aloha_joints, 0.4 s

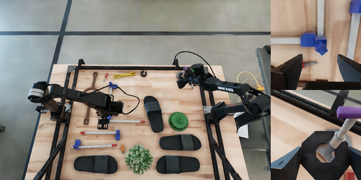R joints -57 74 24 4 3 1, 269 -297 67, 60 34 -72, 50 -87 0, 58. L joints -2 95 65 -63 0 -2, -12 184 95, -1 3 -100, -100 1 1, 46. Camera -294 14 1054, 43 0 -90, 1 -100 0
[-0.042, 1.666, 1.138, -1.091, 0.007, -0.032, 0.58, -0.990, 1.291, 0.410, 0.064, 0.046, 0.019, 0.73]

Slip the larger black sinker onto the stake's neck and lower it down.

[-0.042, 1.666, 1.138, -1.091, 0.007, -0.032, 0.57, -1.026, 1.332, 0.444, 0.078, 0.024, -0.007, 0.22]
